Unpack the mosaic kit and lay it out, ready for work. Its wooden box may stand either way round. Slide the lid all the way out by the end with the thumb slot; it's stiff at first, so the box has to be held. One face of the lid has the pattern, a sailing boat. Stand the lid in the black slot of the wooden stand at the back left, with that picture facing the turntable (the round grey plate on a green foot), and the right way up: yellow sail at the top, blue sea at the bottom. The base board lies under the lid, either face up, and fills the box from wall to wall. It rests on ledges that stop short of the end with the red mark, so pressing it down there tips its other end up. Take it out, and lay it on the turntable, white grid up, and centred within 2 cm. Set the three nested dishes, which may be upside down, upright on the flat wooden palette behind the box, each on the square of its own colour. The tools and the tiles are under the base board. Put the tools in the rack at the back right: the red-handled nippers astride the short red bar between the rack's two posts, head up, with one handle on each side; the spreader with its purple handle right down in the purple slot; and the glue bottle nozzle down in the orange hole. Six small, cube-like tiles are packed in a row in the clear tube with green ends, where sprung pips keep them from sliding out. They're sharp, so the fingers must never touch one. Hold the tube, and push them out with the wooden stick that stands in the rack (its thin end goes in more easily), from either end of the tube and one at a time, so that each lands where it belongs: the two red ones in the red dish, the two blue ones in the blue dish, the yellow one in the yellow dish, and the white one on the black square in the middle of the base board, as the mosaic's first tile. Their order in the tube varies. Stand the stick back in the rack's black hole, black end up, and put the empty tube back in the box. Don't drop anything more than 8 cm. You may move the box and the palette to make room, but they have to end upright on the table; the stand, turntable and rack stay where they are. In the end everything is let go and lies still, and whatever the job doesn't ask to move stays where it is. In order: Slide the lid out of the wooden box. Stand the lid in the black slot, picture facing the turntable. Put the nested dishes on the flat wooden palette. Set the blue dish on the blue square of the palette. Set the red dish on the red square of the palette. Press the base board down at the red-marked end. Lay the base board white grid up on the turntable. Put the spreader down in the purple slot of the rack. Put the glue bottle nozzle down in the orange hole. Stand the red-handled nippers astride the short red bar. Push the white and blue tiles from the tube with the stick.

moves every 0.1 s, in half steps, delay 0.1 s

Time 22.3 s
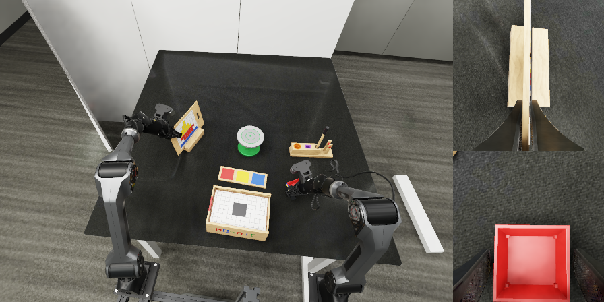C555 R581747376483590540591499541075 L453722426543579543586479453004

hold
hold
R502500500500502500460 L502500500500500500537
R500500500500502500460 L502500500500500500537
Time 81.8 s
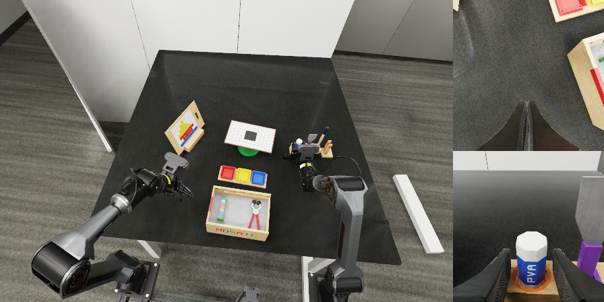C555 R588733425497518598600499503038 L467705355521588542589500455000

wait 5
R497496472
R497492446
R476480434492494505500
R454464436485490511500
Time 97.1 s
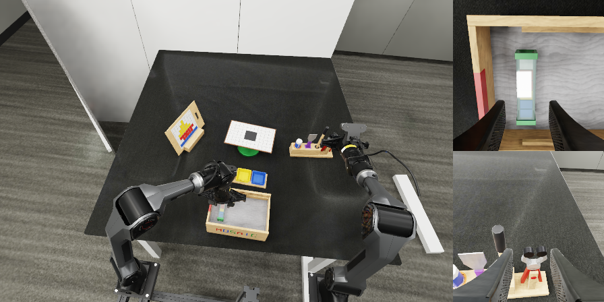C555 R619698412514548587599494488034 L505723346503600504599498487037

R448522525459496516500 L497506494
R452538520467492515500 L497508494
R473536509479494508500 L497506494
R488524501486498503500 L498504496
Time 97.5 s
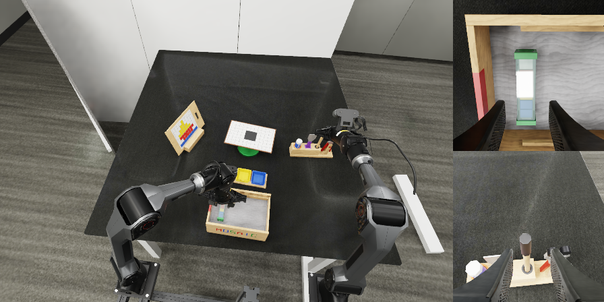C555 R611699416509564577599499489034 L505724346502600504599499486037

R496512496492500501500
R500508496
R502508496
R502508496
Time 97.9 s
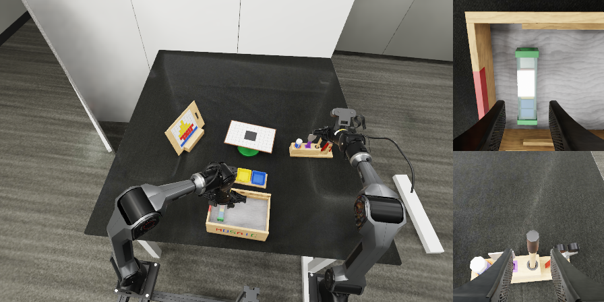C555 R610700417507566575600500490034 L505724345501600504599500486037

R502506496
R502504498
hold
hold
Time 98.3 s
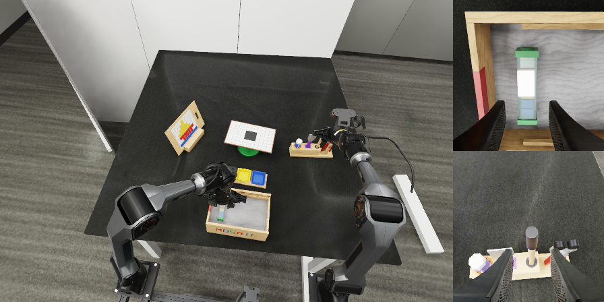C555 R610701416507567573600500490034 L505724345501600504599500486037

hold
R504516518 L498520502
R507534535 L498540502
R508542545 L498556500
R508540545 L500560502
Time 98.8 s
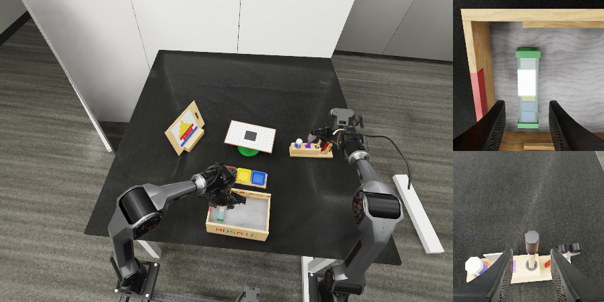C555 R610706420507569572600500490034 L504729345499600503599501486037

R505520532 L500552504
R504502518 L500542504
R505492510 L500526504
R505490506 L498514504
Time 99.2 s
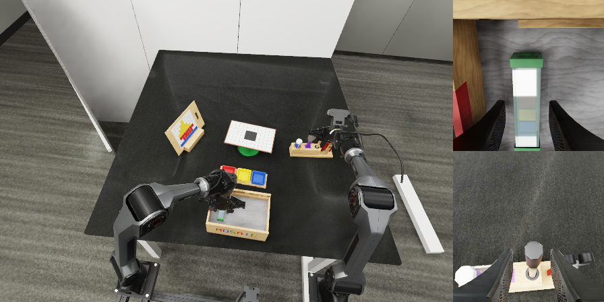C555 R611710424507569572600500490034 L504736345499600503599501486037

R504492504 L498506504
R502494504 L498506504
R502494504 L496504504
R502496502 L496504504
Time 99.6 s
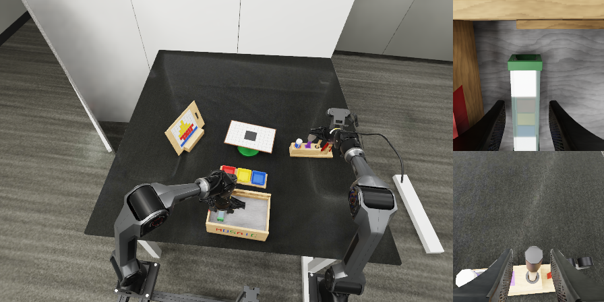C555 R611709424507568573600500490034 L505736345500600503599501486037

L496504502
hold
hold
hold
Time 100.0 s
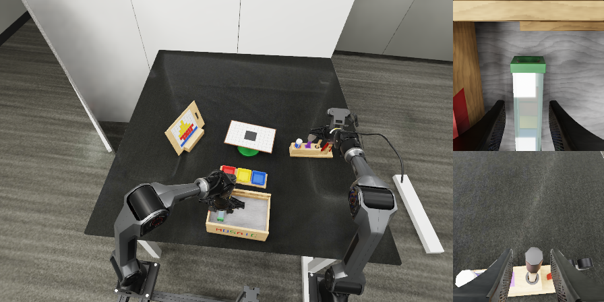C555 R611709424507568573600499490034 L504737345500600503599500486037

hold
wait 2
R500500500500500500465 L500500500500500500462
R500500500500500500465 L500500500500500500462
R500500500500500500480 L500498500500500500479
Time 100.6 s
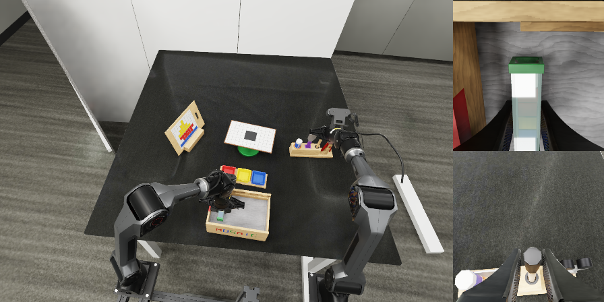C555 R611709424507568573600500490013 L504737345500600503599500486021

R500500500500500500488 L502498500500500500480
R500500500500500500488 L502498500500500500480
R500500500500500500488 L500500500500500500480
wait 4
L502474500
L502448498
L502420498502500496490
L502398498505500493490
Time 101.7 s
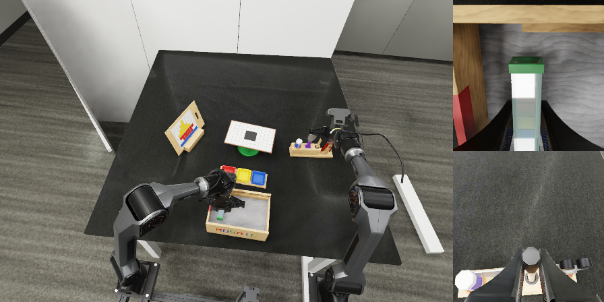C555 R611709424507568573600500490013 L504734345500600503599501486021

L484402528527500488490
L467414555545502486490
L465426583563504482490
L475432601572508477490
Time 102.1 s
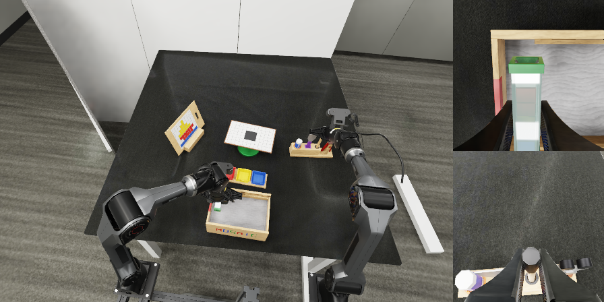C555 R611709424507568573600500490013 L501719350505598519599497485021

R498478500 L504430610574516473490
R496456498 L528424612572524469490
R496438496 L564422607567534468490
R496426496 L587422598563542468490
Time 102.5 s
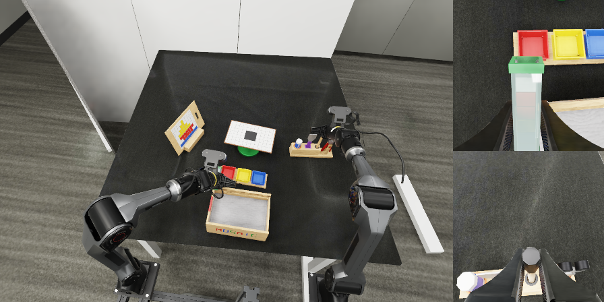C555 R611705425508568573599500490013 L502708371524579557596492472021

R494432460500504518490 L614438584553548469490
R491446424497508536490 L627458575544554474490
R450454416491502555490 L638484564532558477490
R411462426482496564490 L641502553526560480490
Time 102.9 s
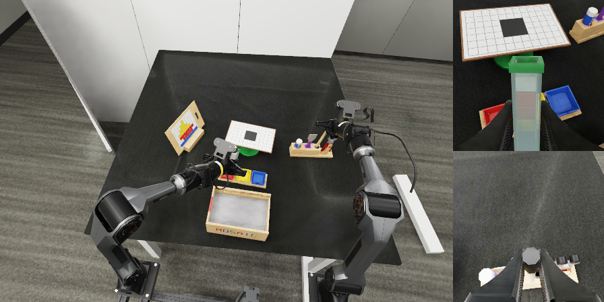C555 R610693417500568573598515486012 L520703385551557564582490443021

R371464453475482558490 L635532544517560484490
R351464475470472547490 L626556535511560489490
R350466488471468533490 L604578523503556492490
R356478487468466525490 L588590514499552494490
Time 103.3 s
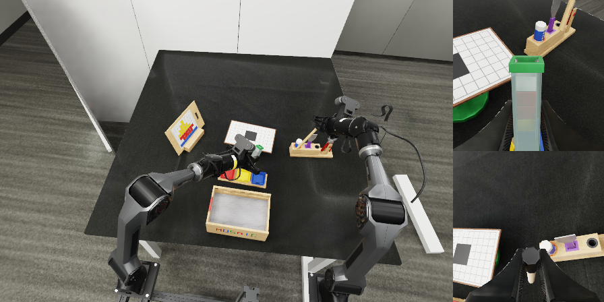C555 R590684413473572564591540494013 L541714392573550546558489419021

R384504480471474515490 L563584508497542494490
R409522476477480508490 L545574504495534494490
R438538476482490506490 L526554502498520496490
R456546480488494503490 L514540503500510496490
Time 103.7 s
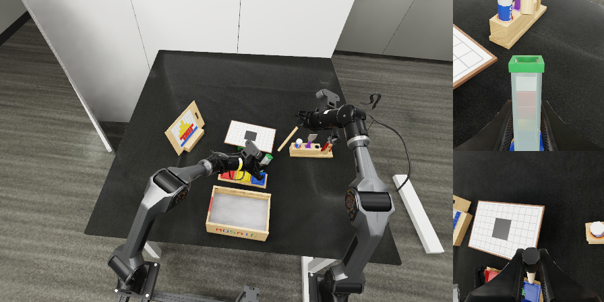C555 R575684411461576552589545500013 L548729393581551530542486410021

R472538484492498503490 L508514503502504496490
R483520490 L509496505501502494490
R489502493 L507482505501502494490
R489494493 L507480505503502494490
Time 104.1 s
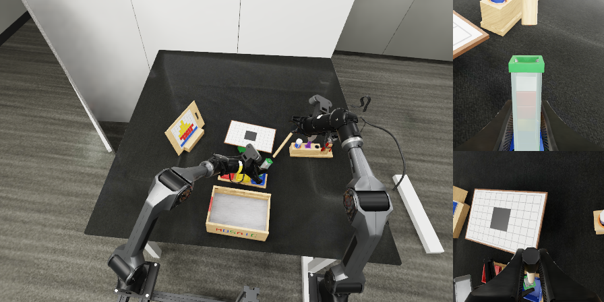C555 R572690410460578549589546498013 L549735392581552527539485409021

R489496493 L507482505
R491500493 L507484505
R495502494 L504486504
R498502498 L502490502
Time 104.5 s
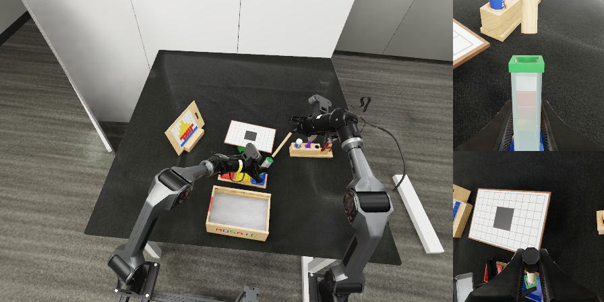C555 R571689409460578549589546499013 L550733393582550527538486409021

L502496502
L500496502
L500498500
hold
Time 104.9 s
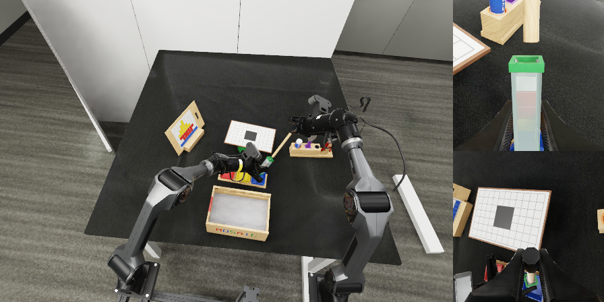C555 R571689409460578548589546499013 L550732393583549527538486409021

hold
R494504501500500498490
R486508501502500496490
R488506501
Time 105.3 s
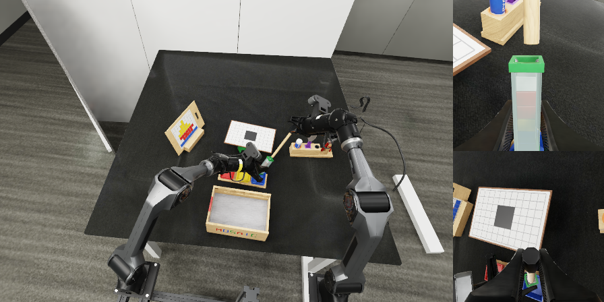C555 R569689409459577548588547500013 L550732393583549527538486409021

R498506500
R506506499
R508504499
R508504501
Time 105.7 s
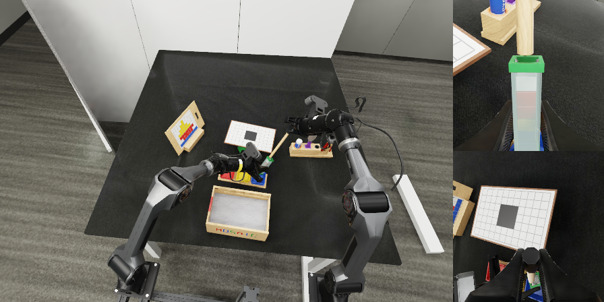C555 R568690409459577549589546500013 L550732393583549527538486409021

R508502501
R506502499
R504502500
hold
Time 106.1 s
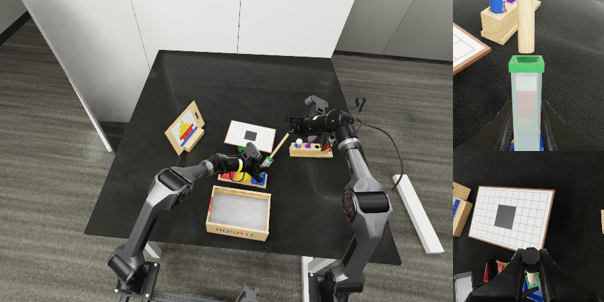C555 R569690409461578549589545500013 L550733393583549527538486409021

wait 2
R500504500
R500510498
R498512496
R494512497
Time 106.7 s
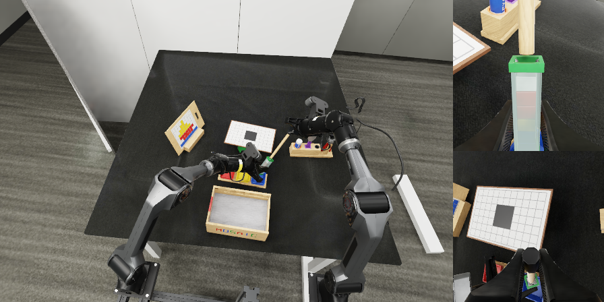C555 R569692409461578549589545499013 L550733393583549527538486409021

R492510497
R489510495
R490506497
R492500499
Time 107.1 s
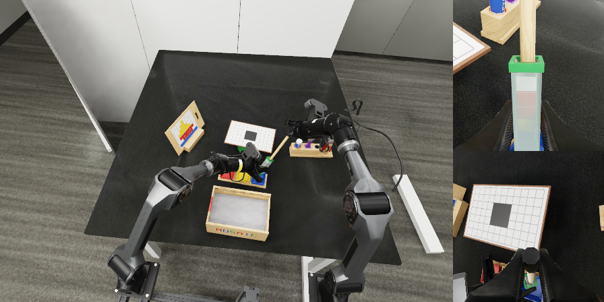C555 R569693408462578549589545498013 L550733393583549527538486409021

R494498499
R494498499
R494498499
R494498501
R496498500
hold
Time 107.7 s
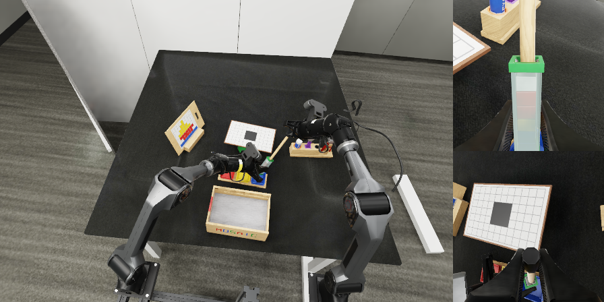C555 R568694408461578549589545499013 L550733393583549527538486409021

hold
hold
R494508497
R489516493
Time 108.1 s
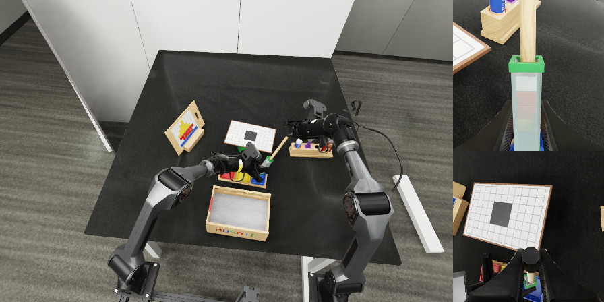C555 R568694408461578549590544500013 L550733393583549527538486409021

R485524491
R485526491
R487522493 L502496502
R491516495 L504494502
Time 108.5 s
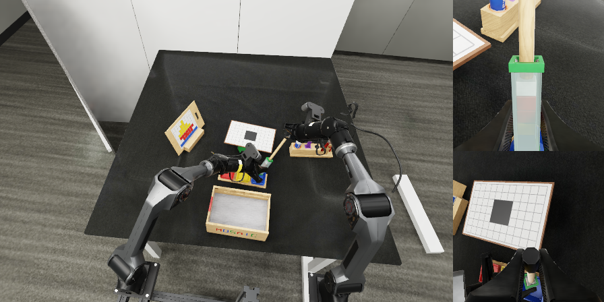C555 R566696407461578550590545500013 L549733393583550527538485409021

R498506498 L502494502
L502496502
L502496502
L502496502
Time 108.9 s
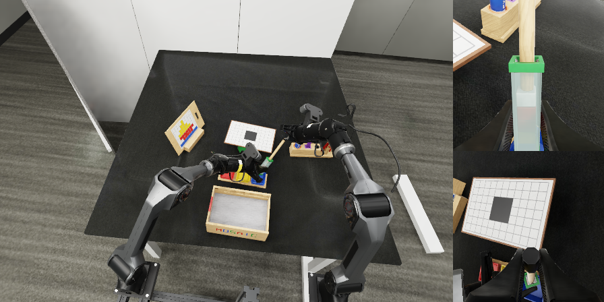C555 R566697407461578549589545500013 L549733393583549527538485409021

hold
R500504498
hold
L500504498
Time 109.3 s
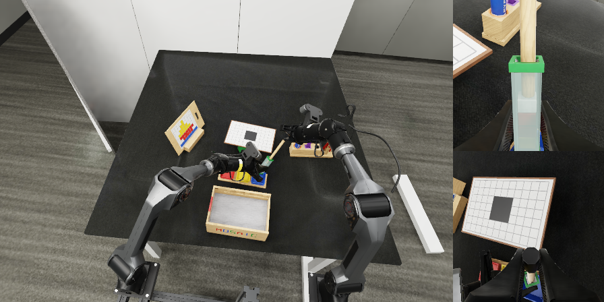C555 R565697406461578549589545500013 L550732393583549527538486409021

L500504498
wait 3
R502488478494508497490 L501494472494506497490
R502478456487514491490 L503484445489514491490
R515494466494506499490 L512496459494506499490
R529518487505494506490 L523508486505494506490
R520530498507492507490 L518512502505490508490
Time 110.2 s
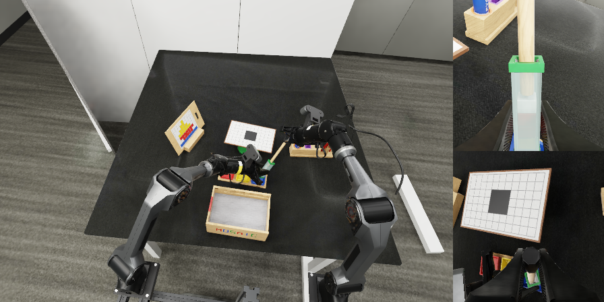C555 R566696402464580548590543496013 L551731388585548522534483408021

R506530501505496506490 L507510509505492506490
R500512502 L499506510
L499504508
R500496504 L499504506
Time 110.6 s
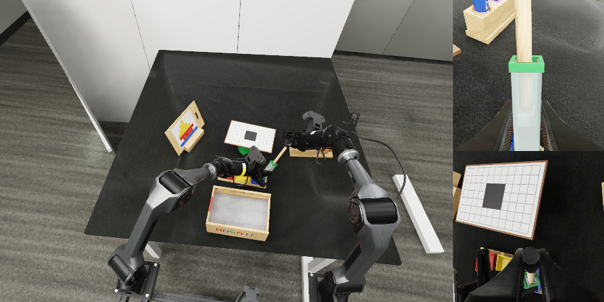C555 R568701401460578547589546499013 L553732388583550526537485408021

R500496504 L499504506
R500496502 L498506504
R500496502 L498506504
L498504502
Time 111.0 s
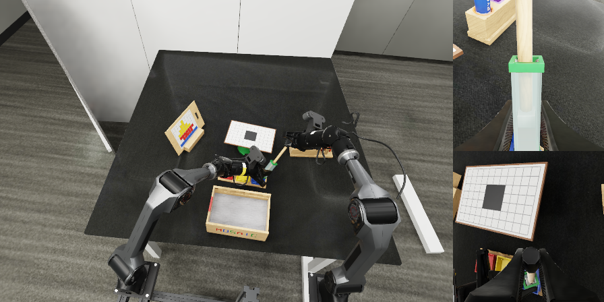C555 R568701401460578548589546499013 L553732388583550526538486409021

L498504502
hold
hold
hold
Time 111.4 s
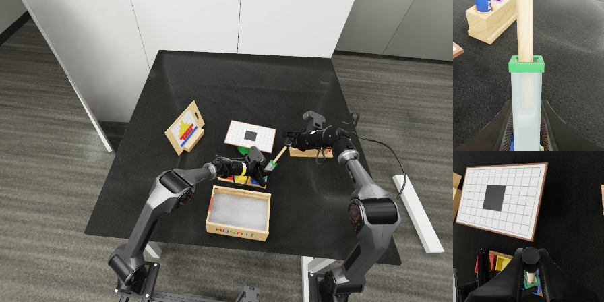C555 R568701401460578548589546499013 L553733388582550526538486409021

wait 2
R481478508 L477488508
R461456516502502500490 L453474516504500498490
R438464522 L432480520
R422488525 L418490524
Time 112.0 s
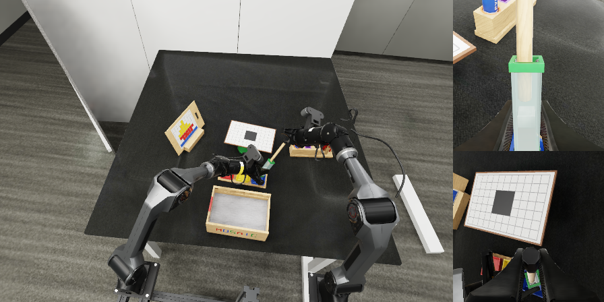C555 R563694404460576551589546501012 L547730391582549528539487409021

R426520523 L427508519
R438542520492500501490 L439520514496502500490
R459544508492500501490 L466514503
R474542498494500501490 L488504497
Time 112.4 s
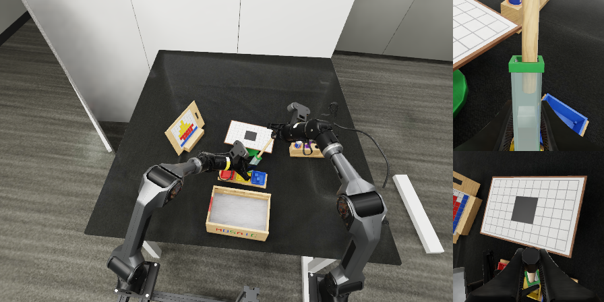C555 R553696407460576551588547500012 L537732395582550528539487409021

R483538491 L499502492
R483542488 L501500490
R489532491 L501500490
R495520494 L501502490
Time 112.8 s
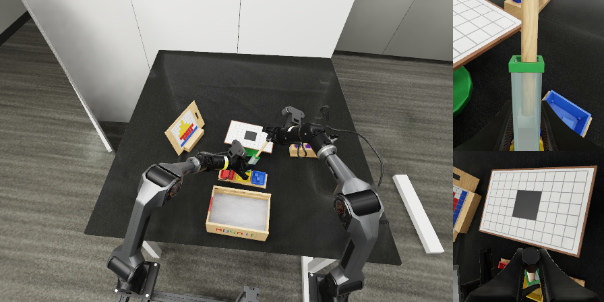C555 R549701406459577550588547500012 L536732395582550528539487409021

R500512496 L501502492
R500512498 L499500494
R500512498 L500500496
R500510498
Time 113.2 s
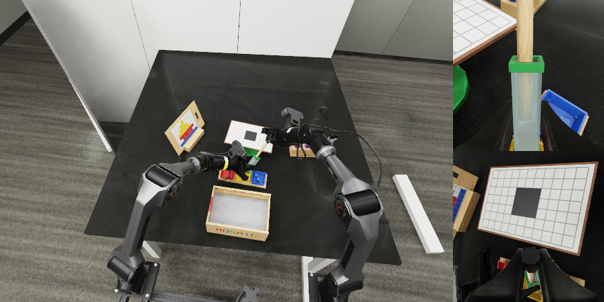C555 R549702406459577549588547500012 L536733395583550527538486409021

R500508498
R500506500
R500506500
R500506500
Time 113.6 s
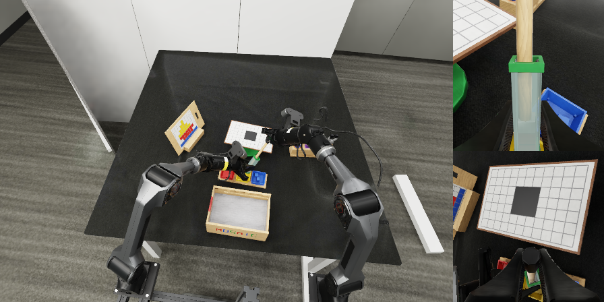C555 R549702406460577549588547499012 L536733394583550526538486409021

R500504500
R500504500
hold
hold
hold
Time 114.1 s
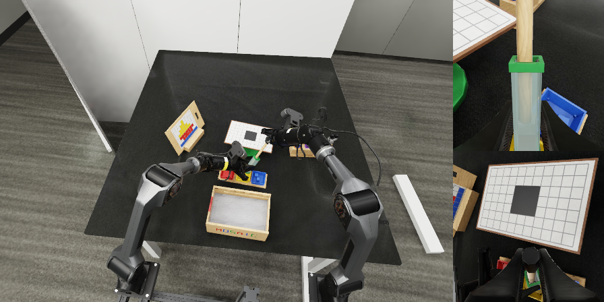C555 R549703406460577549588547499013 L536733394583550526538486409021

hold
R488472501502500498490 L484478503504500498490
R474442502506502497490 L468458507506500497490
R452432506508502497490 L447454513508502497490
R439434512508500497490 L433458516508502497490
R436478520502500500490 L429496518504502502490
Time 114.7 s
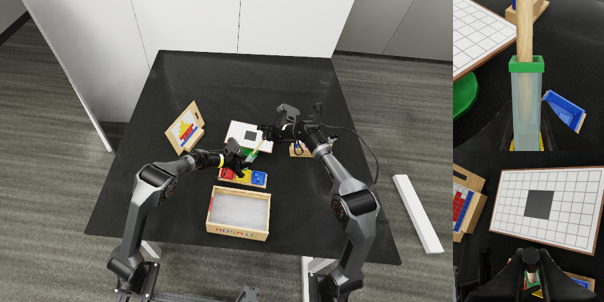C555 R543696407461577551589546500013 L531727396584547528538487408021

R436518524496500502490 L429530518498500504490
R452542522494500503490 L443548515497500506490
R463550517492500503490 L459554508495502507490
R477536508 L478544502496502504490
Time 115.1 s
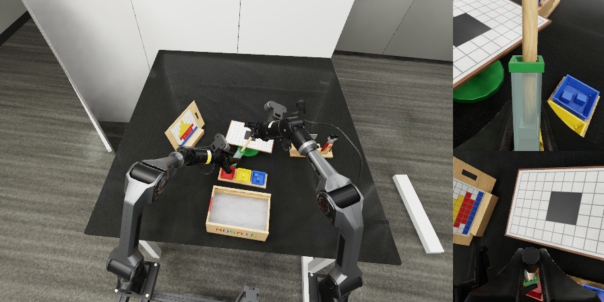C555 R532700410460578548589546499013 L519729399583549528539486409021

R482522502 L490526501
R486516497 L496512500
R486516495 L500508500
R492508497 L500510500
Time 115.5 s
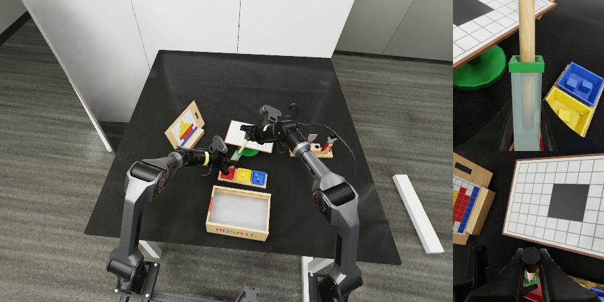C555 R530705410460578548588547499013 L518732399583549527538486409021

R496500498 L500508500
R498494502 L500506500
R500492502
R500490502
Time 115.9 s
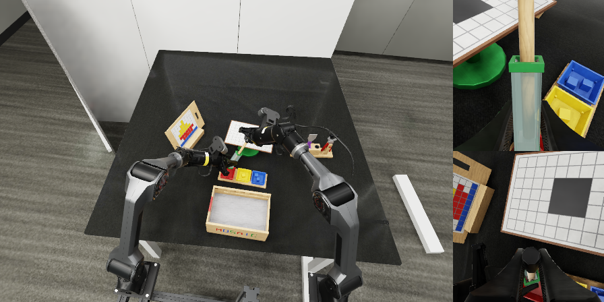C555 R529706410460578547588547498013 L518732399583549527538486408021

R500490502
R500492502
R500492502
R500494500
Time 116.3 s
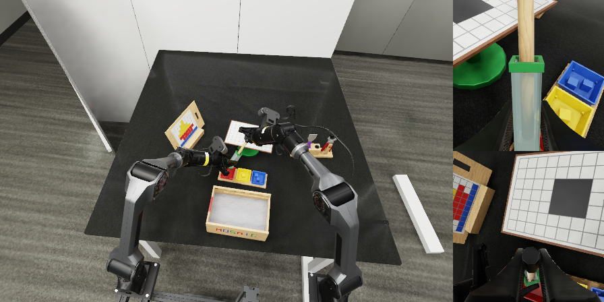C555 R529706410459578548588547499013 L518732399583549527538486409021

R500494500
R500494500
R500496500
R502496500
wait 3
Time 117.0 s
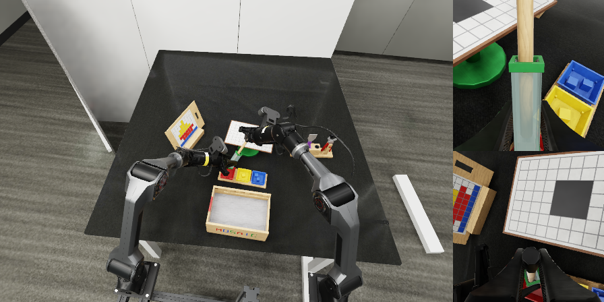C555 R529705410459577548588547499013 L517732399583549527538486409021

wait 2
R509490487502500498490 L507492487
R518478474 L516482476502500498490
R516494478 L520490476502500500490
R511518487 L517498486502500500490
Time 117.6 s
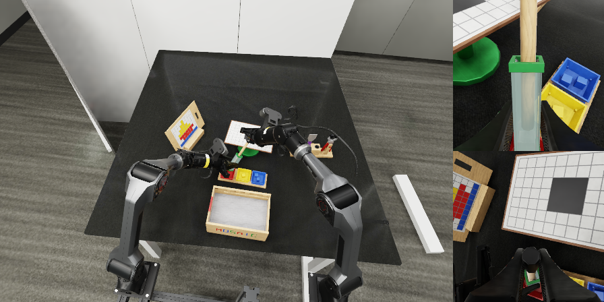C555 R531704407460578549589546499013 L519733396583549526538485409021

R499528492 L510500497
R491530493 L506498499
R491516495
R494506497
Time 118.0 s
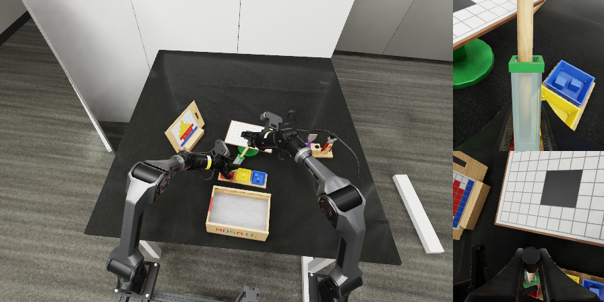C555 R531708406461577549589546499013 L520733395583549526538485409021

R496502496
R496502496 L502496500
R496502496
R496502498 L502496500
